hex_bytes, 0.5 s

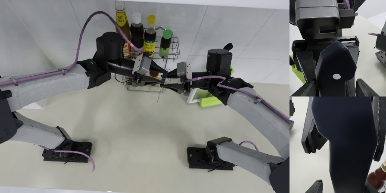R 84 436 322, -97 21 10, 3 -32 95, 32. L 65 393 310, 97 12 -19, -22 32 -92, 35. Camera 716, 2 86 51, 100 -3 0

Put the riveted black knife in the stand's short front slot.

7C87FF7DA8037D5832FFF82D7FC7D47F081F82F5A5
